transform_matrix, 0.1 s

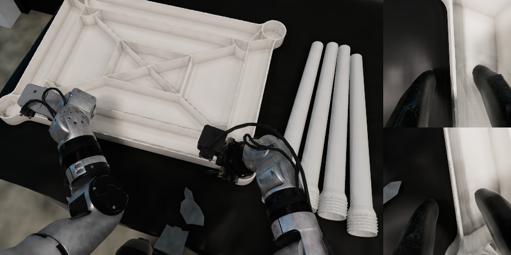R 322 10 28, 0 57 -82, 99 10 6, 37. L 292 340 27, 1 53 -85, 99 9 7, 36. Camera 89 -38 714, 39 15 -91, 35 -94 0
right matrix: -0.115 0.993 -0.003 0.322 0.819 0.096 0.566 0.010 0.562 0.062 -0.825 0.028; gripper: 0.037
left matrix: -0.109 0.994 0.010 0.292 0.844 0.088 0.529 0.340 0.525 0.066 -0.848 0.027; gripper: 0.036

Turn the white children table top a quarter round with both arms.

right matrix: -0.116 0.993 -0.003 0.320 0.823 0.098 0.560 0.009 0.556 0.063 -0.829 0.025; gripper: 0.000
left matrix: -0.112 0.994 -0.003 0.289 0.843 0.097 0.530 0.341 0.527 0.057 -0.848 0.025; gripper: 0.000
